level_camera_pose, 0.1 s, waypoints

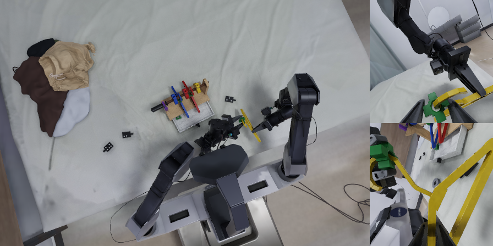R 329 1176 142, -77 45 -44, 28 87 40, 9. L 253 1111 180, 79 34 51, 33 46 -83, 30. Camera 1302, 0 99 15, 100 0 0
R582794285423545456528587540009 L563778295579534551533546417030

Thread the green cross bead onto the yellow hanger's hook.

R581796290423545455514581556000 L563778295578534552534546418000
